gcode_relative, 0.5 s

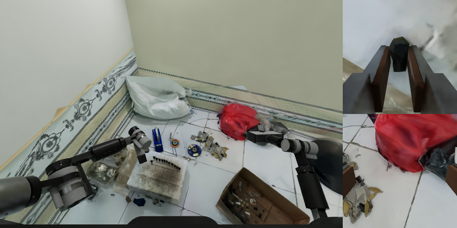R 696 -475 277, 72 0 -69, 1 -100 2, 74. L 608 191 119, 0 0 -100, -93 -37 0, 13. Base. Camera 134 -1 1072, 67 1 -75, 0 -100 -1

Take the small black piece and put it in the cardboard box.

T2 G91 G1 X-16.2 Y-10.2 Z5.7 A-5.9 B3.9 C8.0 S0.0
